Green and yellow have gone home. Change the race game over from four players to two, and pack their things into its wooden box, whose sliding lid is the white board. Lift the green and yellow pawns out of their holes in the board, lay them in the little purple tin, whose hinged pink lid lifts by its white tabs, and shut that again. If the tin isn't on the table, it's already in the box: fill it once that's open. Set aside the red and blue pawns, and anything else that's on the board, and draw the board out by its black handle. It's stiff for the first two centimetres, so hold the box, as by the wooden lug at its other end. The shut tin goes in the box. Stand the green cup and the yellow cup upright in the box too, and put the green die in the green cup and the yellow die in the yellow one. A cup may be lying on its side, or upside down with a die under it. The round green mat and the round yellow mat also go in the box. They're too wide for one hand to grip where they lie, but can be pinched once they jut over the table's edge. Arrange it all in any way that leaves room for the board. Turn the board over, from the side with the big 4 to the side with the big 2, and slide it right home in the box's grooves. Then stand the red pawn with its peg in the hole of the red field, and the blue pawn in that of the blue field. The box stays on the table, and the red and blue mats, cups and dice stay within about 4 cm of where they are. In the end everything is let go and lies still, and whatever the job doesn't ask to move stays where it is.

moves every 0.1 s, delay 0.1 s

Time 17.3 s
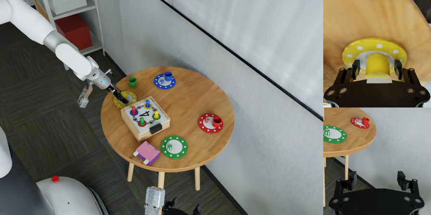C548 R524698331556539573418537543070e430630246 L463723465543587525551500414057e373620472

L501493497500500500466
L502495497499500499477
L502497499500500499488
L502498500500500500488
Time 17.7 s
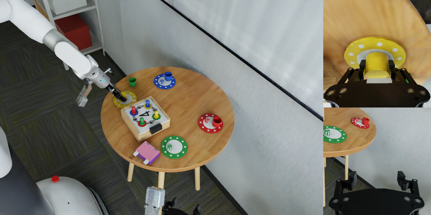C548 R524698331556539573418537543070e430630246 L462722464543587525551500414036e373619472

L502498500500500500489
L502498500
L502497500
L502498500
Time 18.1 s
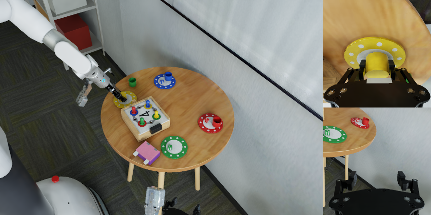C548 R524698331556539573418537543070e430630246 L462722464543587525551500414036e373619472

hold
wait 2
R495497510504498502488 L501489500
R491494519507497505488 L501479501
R487491526509496508492 L504475498497498496490
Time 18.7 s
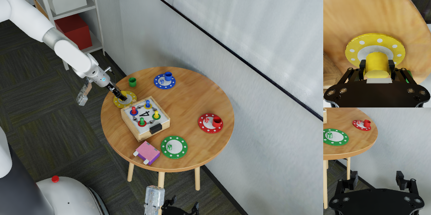C548 R523697333554538575416534543063e430631246 L462719464542587525551500414036e372618473

R484489531511495509500 L504477495493496492490
R488491525509496507500 L503484495494497493490
R488492525508496508500 L503488493493496493490
R486490529509495509500 L504490489490495491490
